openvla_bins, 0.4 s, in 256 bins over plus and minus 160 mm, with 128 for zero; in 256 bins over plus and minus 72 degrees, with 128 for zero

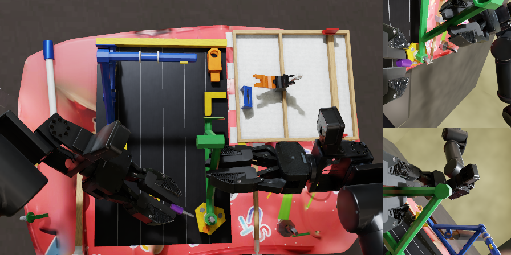R 39 73 728, -100 1 -7, -6 -69 72, 14. L -38 143 744, 77 51 39, -25 80 -55, 13. Camera 858, 8 -14 -99

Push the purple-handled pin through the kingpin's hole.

128 128 128 128 128 128 0 136 132 133 121 134 121 0
